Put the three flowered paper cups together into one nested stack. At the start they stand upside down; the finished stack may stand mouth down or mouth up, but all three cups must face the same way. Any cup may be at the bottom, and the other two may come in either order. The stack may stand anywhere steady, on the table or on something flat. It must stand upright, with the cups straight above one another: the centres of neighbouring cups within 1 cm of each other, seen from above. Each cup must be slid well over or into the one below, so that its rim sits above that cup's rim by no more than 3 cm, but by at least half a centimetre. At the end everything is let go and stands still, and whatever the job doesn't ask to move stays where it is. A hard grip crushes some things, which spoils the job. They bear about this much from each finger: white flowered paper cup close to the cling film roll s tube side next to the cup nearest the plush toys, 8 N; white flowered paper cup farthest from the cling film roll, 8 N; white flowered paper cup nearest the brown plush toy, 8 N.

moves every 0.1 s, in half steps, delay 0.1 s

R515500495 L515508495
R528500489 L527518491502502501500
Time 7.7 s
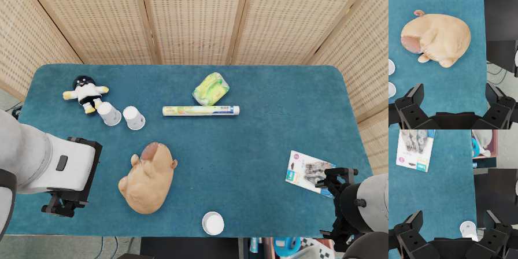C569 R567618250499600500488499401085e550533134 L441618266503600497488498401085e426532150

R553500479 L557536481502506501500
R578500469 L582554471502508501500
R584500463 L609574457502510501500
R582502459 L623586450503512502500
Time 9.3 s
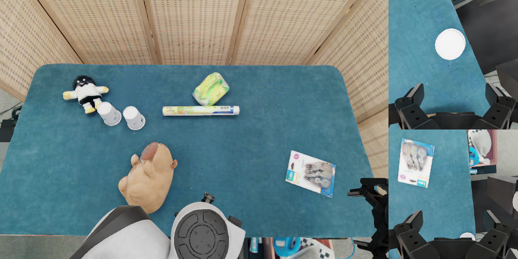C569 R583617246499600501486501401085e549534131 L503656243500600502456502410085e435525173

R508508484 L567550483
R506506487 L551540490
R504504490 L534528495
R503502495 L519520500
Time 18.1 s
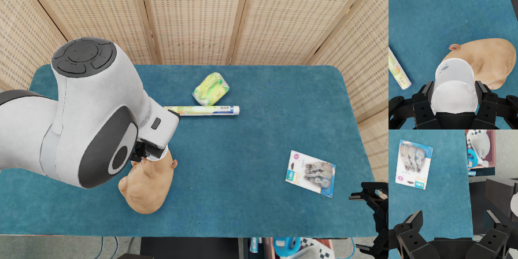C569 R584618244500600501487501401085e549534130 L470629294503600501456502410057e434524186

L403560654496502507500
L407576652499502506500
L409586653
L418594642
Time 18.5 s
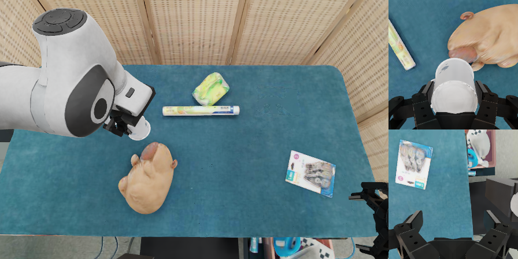C569 R584618244500600501487501401085e549534130 L455635312502600499456500410057e434527203

L424596632
L438588614
L447580599
L461564582
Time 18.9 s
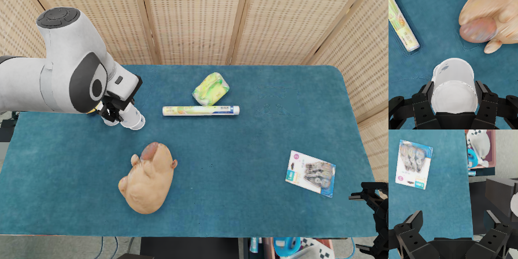C569 R584618244500600501487501401085e549534130 L445646326502600499456500410057e434532218

L469552568
L479536553
L485526540
L487520532
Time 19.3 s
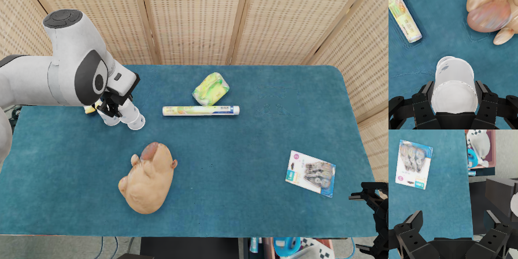C569 R584618244500600501487501401085e549534130 L442651332502600498456499410057e434535225

L487518528
L487518528
L487518525
L490518524
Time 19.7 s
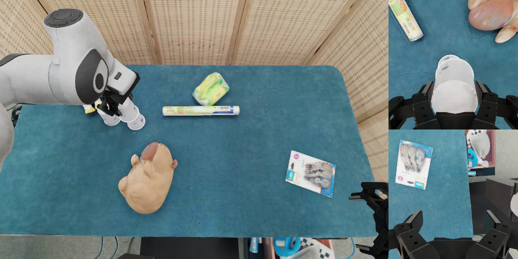C569 R584618244500600501487501401085e549534130 L442651333501600499455500411057e434536226

L492516521
L493514519
L494512517
L492512516
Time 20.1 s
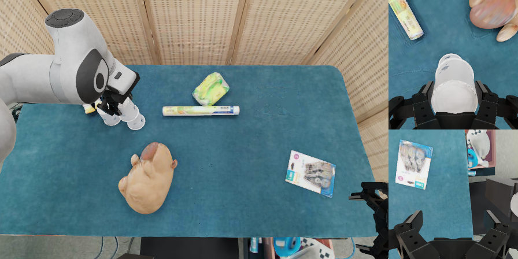C569 R584618244500600501487501401085e549534130 L441652333501600499455500411057e434536227

L494512513
L497510512
L498508511
L498508511
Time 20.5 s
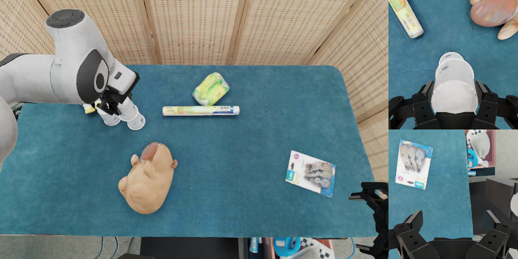C569 R584618244500600501487501401085e549534130 L441652334501600499455500411057e433537228

L498508511
L498508511
L498508511
L499508509
L499506506
L501502503
hold
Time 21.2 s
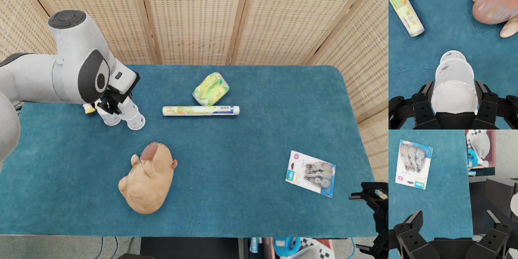C569 R584618244500600501487501401085e549534130 L440654335500600500454500411057e433537229

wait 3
L506502501
L514504504
L514510504
L510514504
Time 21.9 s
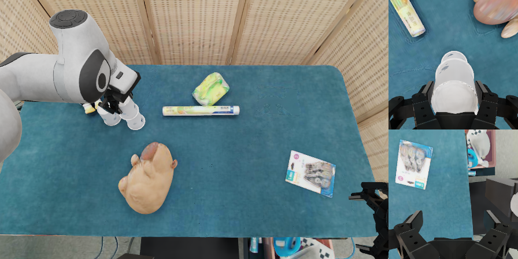C569 R584618244500600501487501401085e549534130 L441654336500600500454500411057e433538229

L505518503
L503522502
L501528503
L501534503
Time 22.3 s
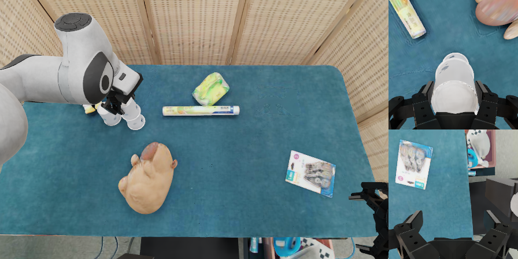C569 R584618244500600501487501401085e549534130 L442656336500600500454500411057e434539231

L499548502
L498560499
L498568499
L497570498
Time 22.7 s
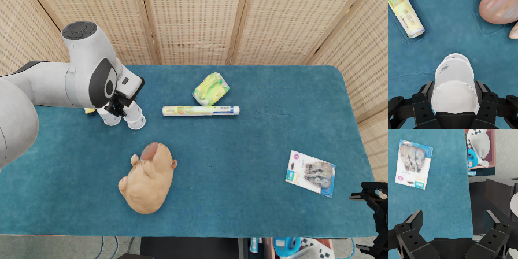C569 R584618244500600501487501401085e549534130 L442662337500600500454500411057e434541234

L495558497
L496544495
L496526495500498500528
L495512497500498500528
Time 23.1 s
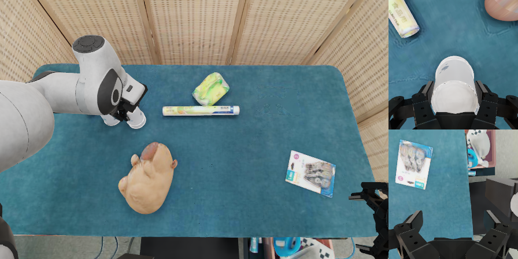C569 R584618244500600501487501401085e549534130 L442671337501600499454500411059e434544238

L494500494500498500525
L495492492500498500516
L496472491500498500508
L497452489
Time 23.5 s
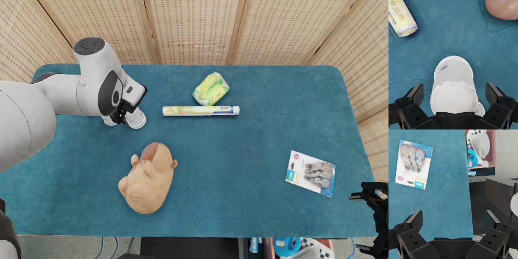C569 R584618244500600501487501401085e549534130 L442672337501600499455500411085e434544238

L485430490
L470416491
L443422493
L422436493
